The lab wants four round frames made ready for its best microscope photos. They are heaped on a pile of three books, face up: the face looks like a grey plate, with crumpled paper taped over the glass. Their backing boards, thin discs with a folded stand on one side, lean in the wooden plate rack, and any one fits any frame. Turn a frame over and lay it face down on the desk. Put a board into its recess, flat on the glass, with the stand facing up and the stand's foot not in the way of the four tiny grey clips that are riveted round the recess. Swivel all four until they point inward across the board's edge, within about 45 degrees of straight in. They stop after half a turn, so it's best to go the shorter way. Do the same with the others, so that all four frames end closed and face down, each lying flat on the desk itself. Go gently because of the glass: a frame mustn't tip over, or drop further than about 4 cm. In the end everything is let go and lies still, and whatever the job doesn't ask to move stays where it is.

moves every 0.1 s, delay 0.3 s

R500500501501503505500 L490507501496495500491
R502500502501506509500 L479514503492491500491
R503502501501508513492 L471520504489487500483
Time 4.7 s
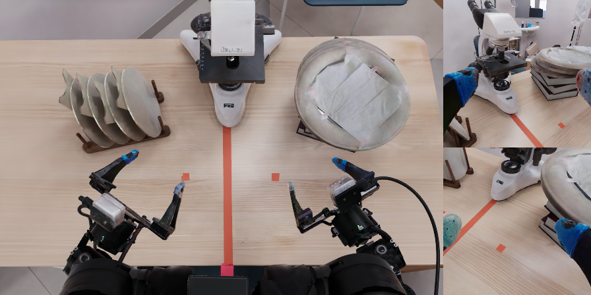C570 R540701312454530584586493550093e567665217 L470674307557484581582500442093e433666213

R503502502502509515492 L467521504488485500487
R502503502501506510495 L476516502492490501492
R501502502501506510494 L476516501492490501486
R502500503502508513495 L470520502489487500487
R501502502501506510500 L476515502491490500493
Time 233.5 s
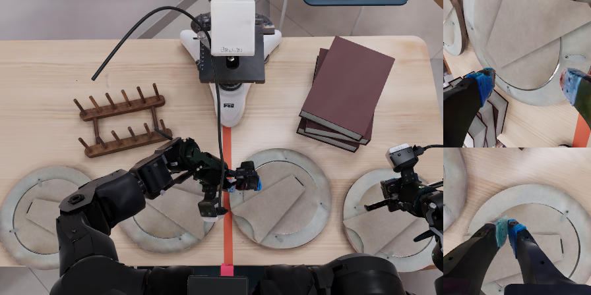C570 R583724310484588544595501532000e583659236 L511732311563576487425565513062e441672283

L498500501
L498500501
hold
hold
hold
hold
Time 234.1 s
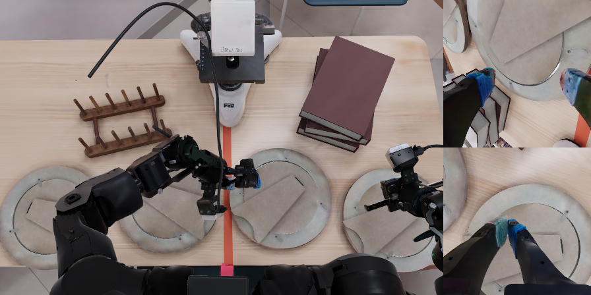C570 R583724310484588544595501532000e583659236 L510731312563576488425565513062e439672282

R487505493500497500500 L495498500498495497500
R474509486499493500500 L490496501496491495500
R477508488498495501500 L491499500497493497500
R476509487498495501500 L492499499497493496500
R473509485499493499500 L492496500496490494500
R465512480498492500500 L488497499496489494500
R465511481498492501500 L487498499496489494505
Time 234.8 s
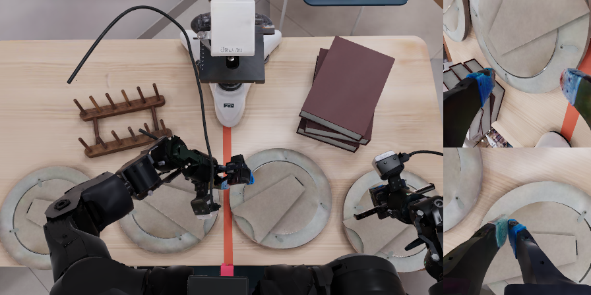C570 R577726306483589542592499538000e582660234 L507728313569572492428569503062e435672279

R465511481498492501500 L488498499495489494505
R465511481498492500500 L488497500495489494500
R464510480498492501500 L488497500496489494500
R465509480498492501500 L487498499496489493500
R466509479498493500500 L488498498496489493500
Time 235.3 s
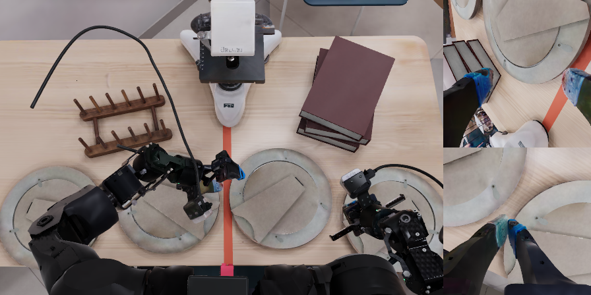C570 R563731298480591537587499550000e580661230 L502727313576565500436575485066e430672274

R465509479498493500500 L487499499496489494505
R464508478498492501500 L487499499495489494505
R466508479498492501500 L487499500495489494500
R466508479498493501500 L485498500495487493500
R466508479498493501500 L482498499495485492500
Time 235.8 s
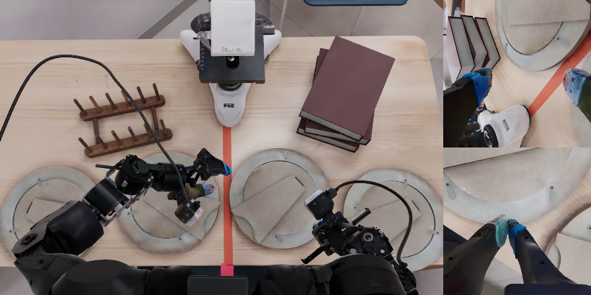C570 R547736289476592532579499561000e576663227 L496724314582556511450580468068e426672267

R477504487499495501500 L487501498496490495500
R489500496 L487501498496490495505
R497499502 L484497500495486492505
R498499503 L479499498493484491505
R498499502 L478500498493483492500
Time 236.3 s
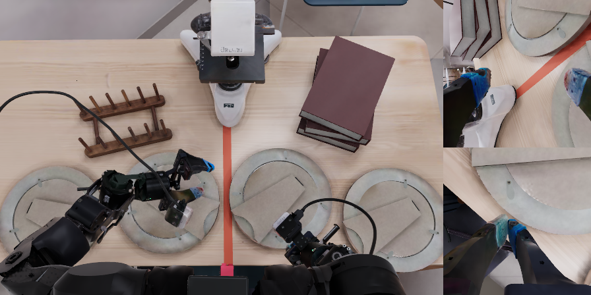C570 R534740279473593525571502570000e573666225 L489723314585546526470582451071e421671259

R498499502 L479500499494483492500
R498499502 L479499498494484491500
L479499498493484491505
L479500498493483492505
L479500498494483492505
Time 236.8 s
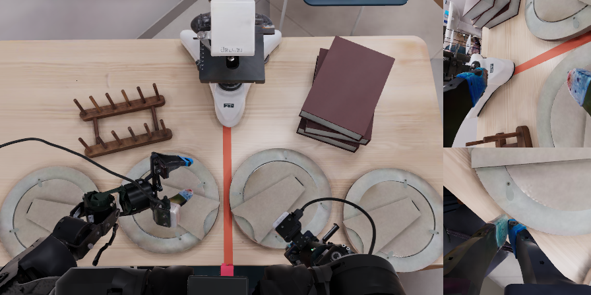C570 R534739280473593526572501570000e572666225 L479721315581536546501578438076e419669251

L479500497494484492500
L478499497493484492500
L479499497493483492500
L479499497493483492500
L479499496493484491500
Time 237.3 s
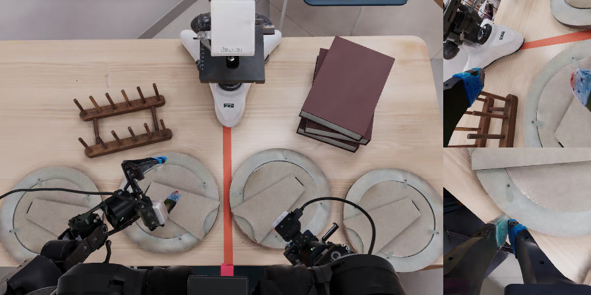C570 R534739280473593526572501570000e572666225 L469719315571530563529569434081e417667245

L478499496494484492506
L478500496494483492506e501497484
L479499496494483491506e502497484
L478499497493483491500
L479499496493484491500
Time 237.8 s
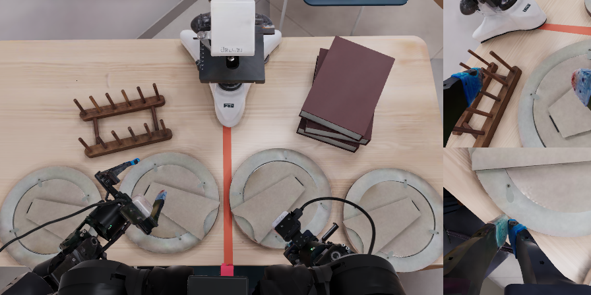C570 R534739280473593526572501570000e572666225 L457717315553528580560554441086e416664238

L478499496494484491500
L478499496494483491500
L477499496494483492500
L478499495494484492500
L477499495494484491500
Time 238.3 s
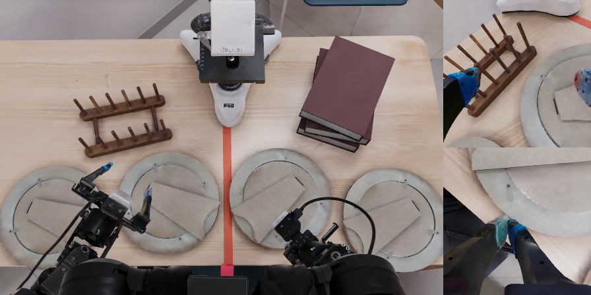C570 R534739280473593526572501570000e572666225 L447716315534529589582537457089e416662233

L477499495494484491500
L476499495494483492500
L476499494493483491500
L476499494494484491500
L476499494494484491500
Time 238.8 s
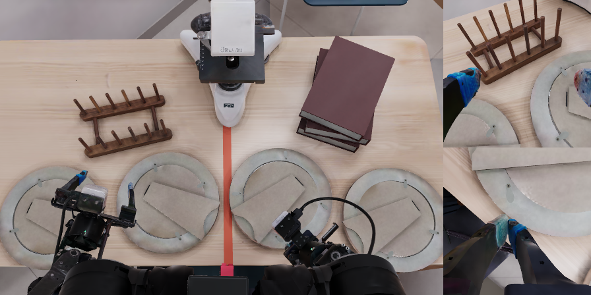C570 R534739280473593526572501570000e572666225 L435715313512535593596519481089e416659228

L476500494494483491500
L476499494494483491500
L477499493494484492500
L485499495496490495500
L488500495497492495500e505501493
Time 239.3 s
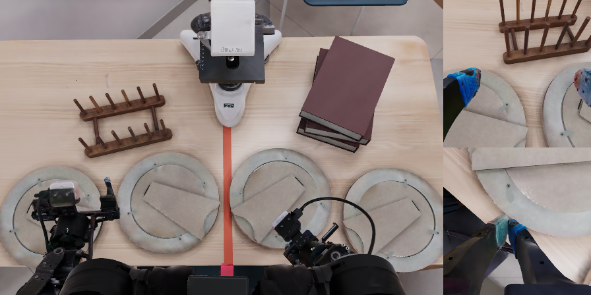C570 R534739280473593526572501570000e572666225 L423714312492544589600501509089e416656225

L487501494496491495500e505502493
L487501495497491495500
L490500496498493496500
L491501496497493497500
L491501495497494497500
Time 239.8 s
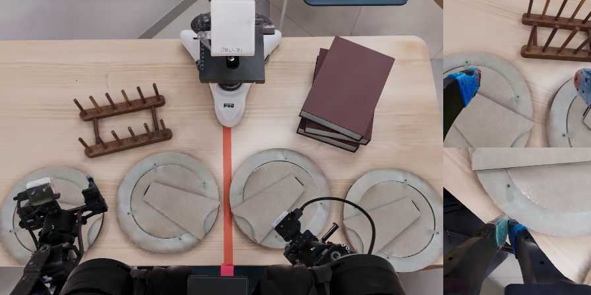C570 R534739280473593526572501570000e572666225 L415713310481551584596491528089e417656222

L492501496498494497500
L492502496497494497500
L494502496497495497500
L496500498e506505495
L498501498e506505495
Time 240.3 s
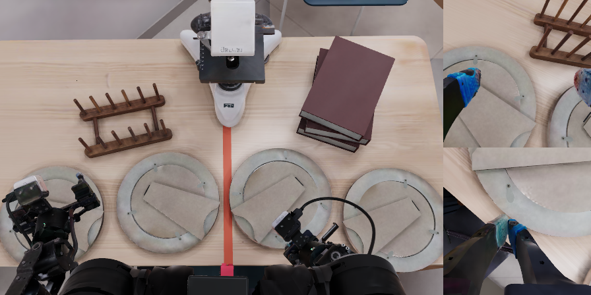C570 R534739280473593526572501570000e572666225 L411713309476556579592487538089e418656221

L499501498
hold
hold
hold
R489504502
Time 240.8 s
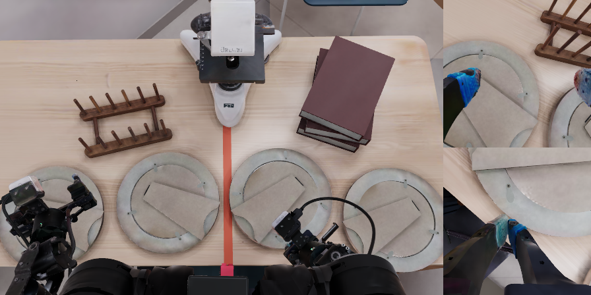C570 R534739280473593526572501570000e572667225 L410713308474557578590486540089e419657220

R477508504
R481512502
R493515500
R502514499
R500511499
R505507501
R509504502
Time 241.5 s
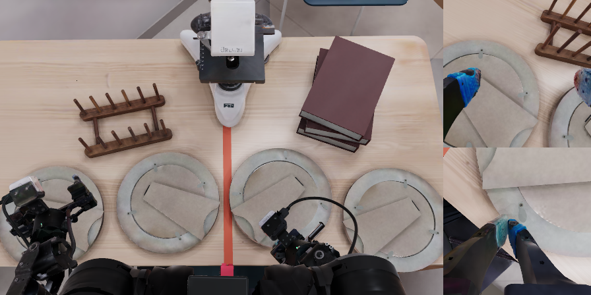C570 R528744281473593526572501570000e568671226 L410713308474557578590486540089e419657220

R511502505
R513501508
R514501510
R514501511
R510500512
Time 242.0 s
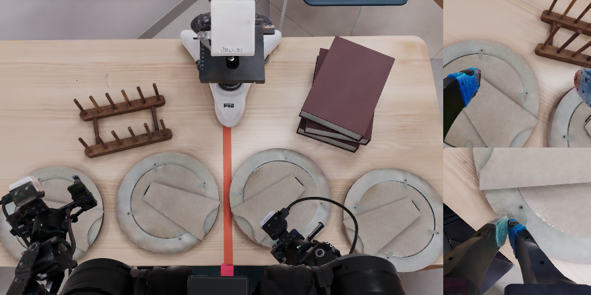C570 R528746282471592525571503570000e567672228 L410713308474557578590486540089e419657220

R507500513
R502500513
R499501512
R499498507
R500495502
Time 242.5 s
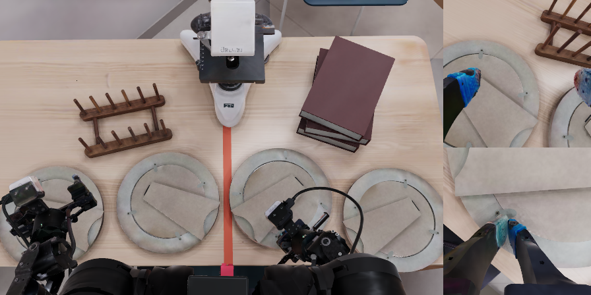C570 R531746287472593526571502570000e568673230 L410713308474557578590486540089e419657220

R503492496
R506489494
R508488494
R506487496
R503492498
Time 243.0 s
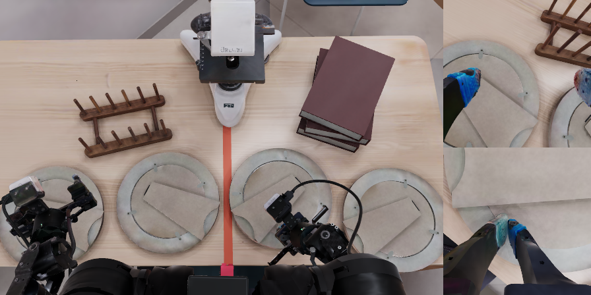C570 R531743290472592527571502570000e568674232 L410713308474557578590486540089e419657220

R503497499
R504500499
R504500499
R504500499
R503500499
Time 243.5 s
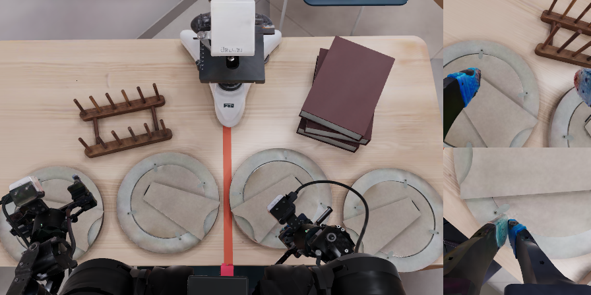C570 R532739289472592526571502570000e570672230 L410713308474557578590486540089e419657220

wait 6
R510501506500505500500
R519502512500510500500
R530503517500515499500
R533503519500517499500
R525502515500513499500
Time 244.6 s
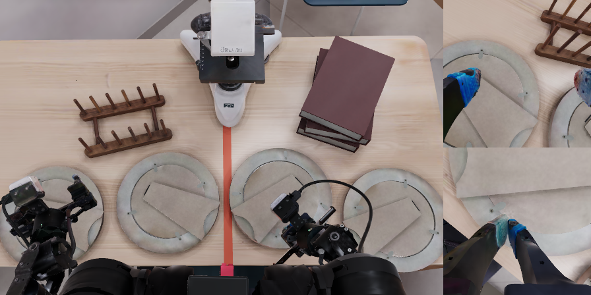C570 R534739289473592527574502567000e570671230 L410713308474557578590486540089e419657220

R525502516501512499500
R528502519501515500500
R524502516501513500500
R524502517500513500500
R528503518500515500500
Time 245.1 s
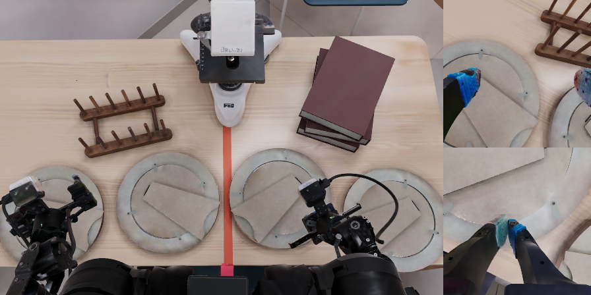C570 R549741297482593533590502544000e570672231 L410713308474557578590486540089e419657220

R523501516501512499500
R510507508500506500500
R503514504500504501500
R501515502
R498513500
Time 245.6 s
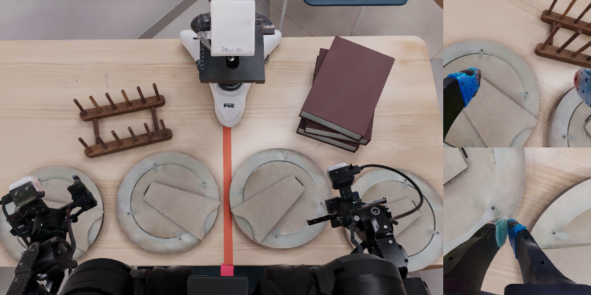C570 R560741303490593536596500527000e570673234 L410713308474557578590486540089e419657220

R495508496
R495505492
R492503490
R489502489
R486501491
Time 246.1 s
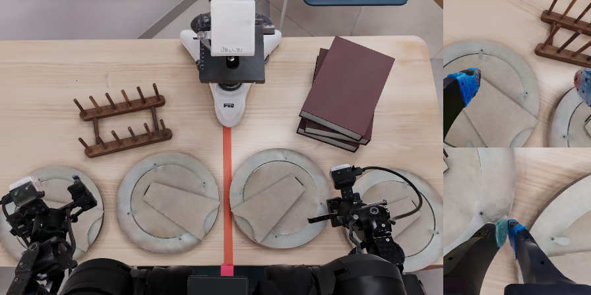C570 R561746304491592537597500524000e568675235 L410713308474557578590486540089e419657220

R484501494
R483501496
R484501497
R484501499
R484501501
